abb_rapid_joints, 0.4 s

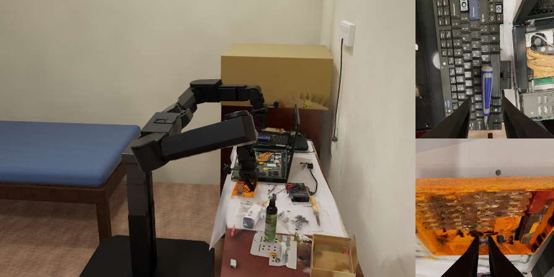R joints -112 14 114 -106 -27 67 22, 488 -49 16, 22 -3 -98, 15 99 0, 12. L joints 123 -77 -114 101 95 14 -82, 523 441 130, 28 -1 -96, -15 -99 -4, 37. Torso joints 200. Base. Camera 503 -1644 807, -12 93 -34, 99 12 0
T_ROB_R: MoveAbsJ [-111.7,13.5,113.5,-106.4,-26.7,67.1,22.2], vmax, fine, tool0;
T_ROB_R: g_MoveTo 11.6;
T_ROB_L: MoveAbsJ [123.4,-76.7,-113.9,100.7,94.9,13.7,-81.7], vmax, fine, tool0;
T_ROB_L: g_MoveTo 37.4;
Set_torso [199.9];
Set_base [0.0,0.0,0.0];

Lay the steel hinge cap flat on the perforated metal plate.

T_ROB_R: MoveAbsJ [-114.1,13.5,113.0,-106.4,-30.1,68.8,21.9], vmax, fine, tool0;
T_ROB_R: g_MoveTo 0.0;
T_ROB_L: g_MoveTo 37.6;
